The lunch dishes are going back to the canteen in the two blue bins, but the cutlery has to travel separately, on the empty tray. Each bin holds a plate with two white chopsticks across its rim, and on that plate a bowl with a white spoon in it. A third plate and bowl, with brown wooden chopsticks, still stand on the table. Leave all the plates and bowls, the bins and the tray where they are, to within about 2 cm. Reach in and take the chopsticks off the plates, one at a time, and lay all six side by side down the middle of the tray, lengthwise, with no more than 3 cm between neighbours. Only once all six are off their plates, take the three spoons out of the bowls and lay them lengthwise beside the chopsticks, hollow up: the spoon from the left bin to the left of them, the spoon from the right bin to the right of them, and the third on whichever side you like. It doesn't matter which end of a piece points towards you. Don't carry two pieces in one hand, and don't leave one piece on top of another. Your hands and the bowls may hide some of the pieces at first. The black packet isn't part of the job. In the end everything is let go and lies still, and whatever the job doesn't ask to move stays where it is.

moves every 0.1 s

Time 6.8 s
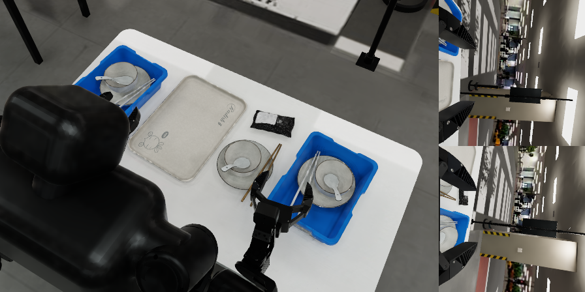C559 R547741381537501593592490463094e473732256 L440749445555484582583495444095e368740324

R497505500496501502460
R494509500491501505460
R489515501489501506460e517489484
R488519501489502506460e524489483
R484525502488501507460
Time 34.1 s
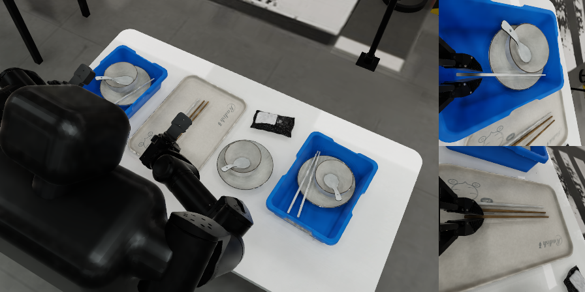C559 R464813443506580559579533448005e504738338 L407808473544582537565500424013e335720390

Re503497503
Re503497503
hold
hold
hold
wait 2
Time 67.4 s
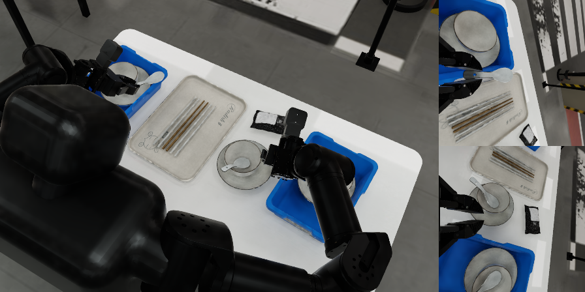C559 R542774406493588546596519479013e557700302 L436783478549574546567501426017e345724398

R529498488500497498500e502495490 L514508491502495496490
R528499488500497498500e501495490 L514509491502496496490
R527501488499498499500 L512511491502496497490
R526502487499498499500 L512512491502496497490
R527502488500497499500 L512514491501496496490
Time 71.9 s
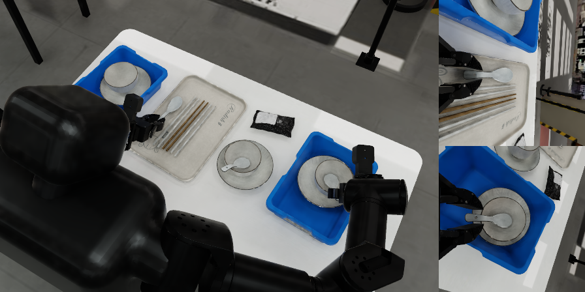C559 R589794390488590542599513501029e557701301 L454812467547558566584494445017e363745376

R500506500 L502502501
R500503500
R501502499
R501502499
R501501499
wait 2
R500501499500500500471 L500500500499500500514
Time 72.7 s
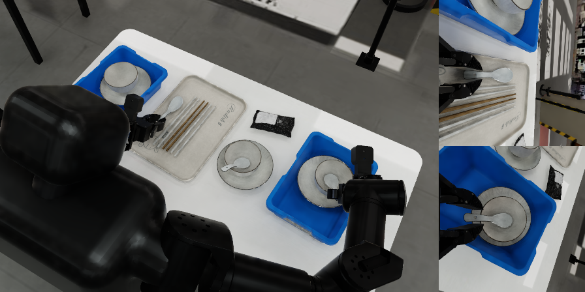C559 R589795390488590542599512501024e557701302 L454813467547558566584494445017e363745376

R500501500500500500471 L500500500499500500514
R501500500500500500480 L500499501500500500511
R500500500500500500485 L500499501500500500505
R500500500500500500485
R500500500500500500485
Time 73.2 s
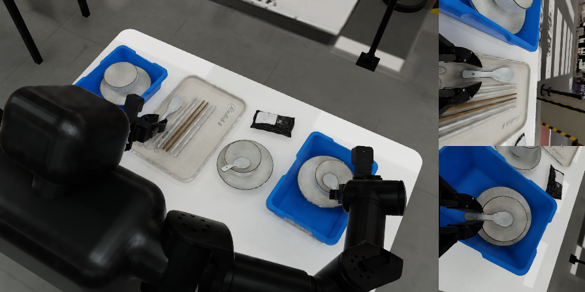C559 R589795390489590542599512501016e557701301 L454813467547559566583494445029e363745376

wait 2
R500492500 L499495501
R500484500 L499491501
R497473504501501500490 L498488501
R493466509502502499490 L498488500
R493472509 L498491500
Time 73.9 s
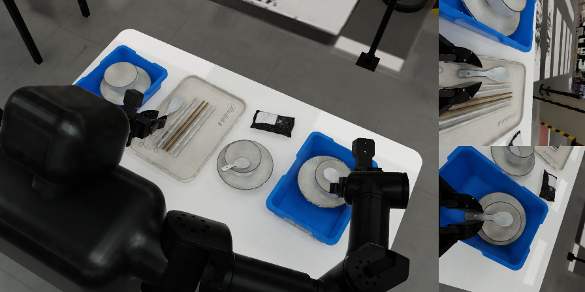C559 R587786391490590543599512499016e558697299 L455807467548559566583494445029e361744377

R485475514503502499490 L494485498
R476473520505505499490 L490479495498500502500
R473477522505504499490 L485474494497500503500
R477487517504504499490 L482471494498500504500
R477495517503504500490 L478473492497500504500
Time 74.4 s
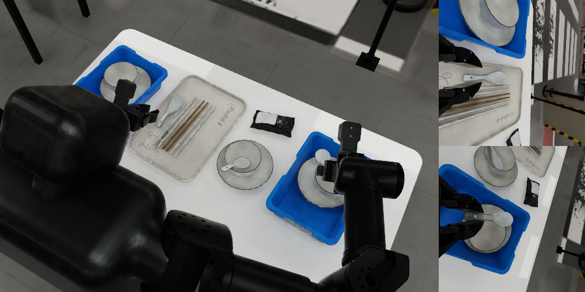C559 R577776400496587549599510491016e558697297 L448796464545564563584495446029e354741377

R475498518503503500490 L479473491497501504500
R475500518503503500490 L477474492497500504500
R476502518504503500490e493519505 L478474492497500504500
R476503519504503500490e492520505 L478474492497500504500
R475505517503503500490 L478473493498500504500
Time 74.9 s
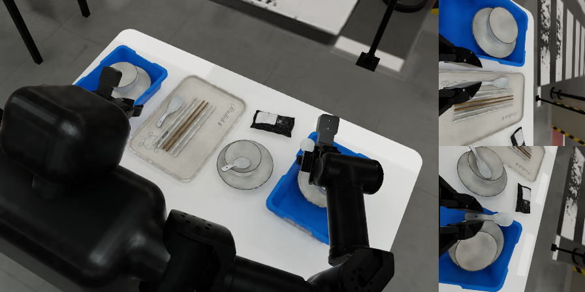C559 R565778409501584554598509485016e555705300 L437782460540571558584497445029e346736378

R477504518503503500490 L477474493497500504500
R476504518503503500490 L477475493497500504500
R476503518504503500490 L478478494498500504500e495497500
R475504518504503500490 L480482494497500504500e497497501
R476504517503504500490 L489491497
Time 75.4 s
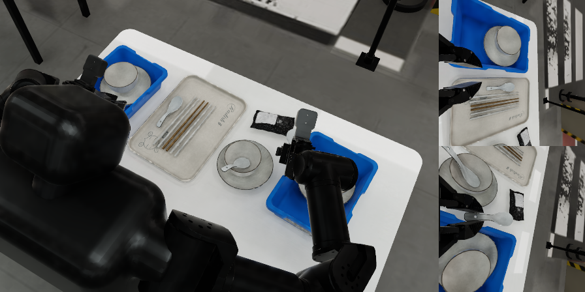C559 R554780418506581558597508479016e551712304 L427772455536577553584499445029e343733379

R475504517503503500490 L496496502
R477504518503503500490
R477504518503503499490
R476505517503503500490e483521510
R476506516503504500490e482521510
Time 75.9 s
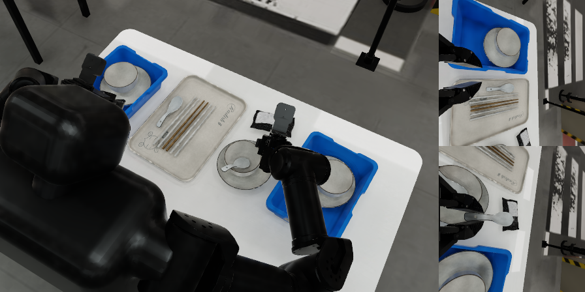C559 R543783427511578562596508473016e545721310 L427771456535577553584500445029e342733379

R477505517503504500490
R477504517503503499490
R477506517503503499490
R477506516503504500490
R478506516503504500490
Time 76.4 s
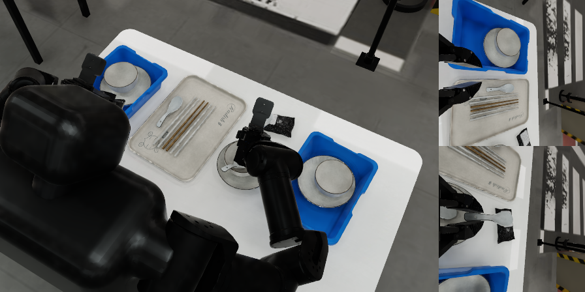C559 R531785436517574565594508467016e536729316 L427771456535577554584500445029e342733379

R477506516503503500490
R477507516502503500490
R477507516502504500490
R478506517503504499490
R478507516503504499490
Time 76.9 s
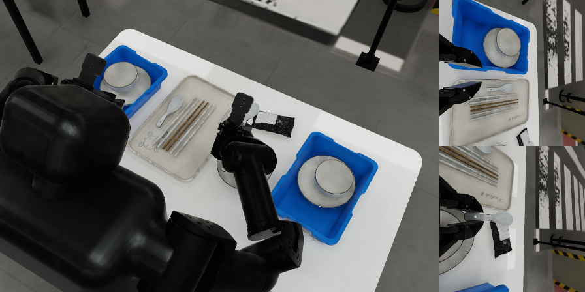C559 R520787446522570568592509461016e526734324 L427771456535577554584500445029e342733379

R478509515502504500490e475511512
R477510515502503500490
R479511515503504500490
R480513515503504499490
R480516513502504499490
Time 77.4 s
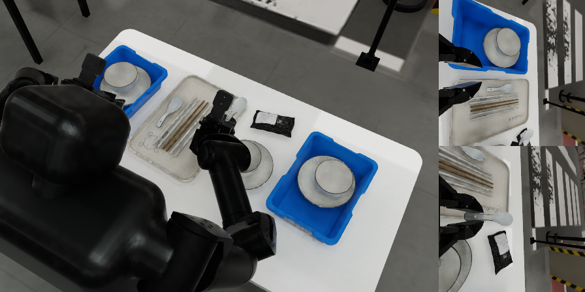C559 R509792454528566570589510456016e514738331 L427771456535577554584500445029e342733379

R481517513502504500490
R483520512502504500490e483499516
R483521511502503499490e484497517
R491512506
R494512504
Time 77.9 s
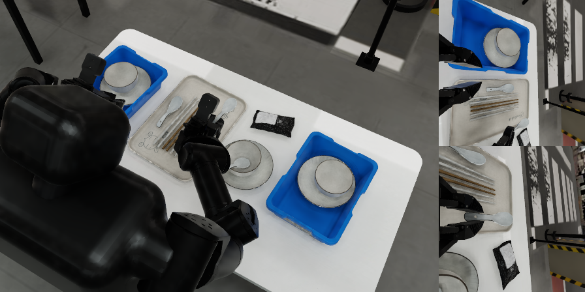C559 R502801459532563571587510452016e505738337 L427771456535577554584500445029e342733379

R497515505501501500490
R494516504
R497509502
R500507501e502495507
R500507502e502495508
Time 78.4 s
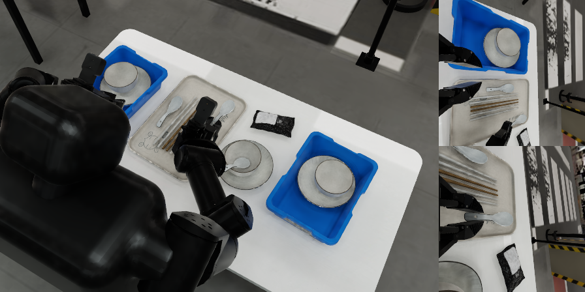C559 R500806461532563571586511451016e502737341 L427771456535577554584500445029e342733379

R501509500
R500508500
R499507501
R500507501
R500507501
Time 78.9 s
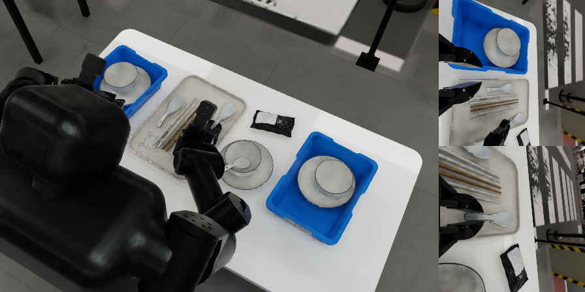C559 R500811461533563571586511451016e501736342 L427771456535577554584500445029e342733379

R500503501e502495507
hold
R502500500
R502500500
R502500500
hold
R502500500500501500515
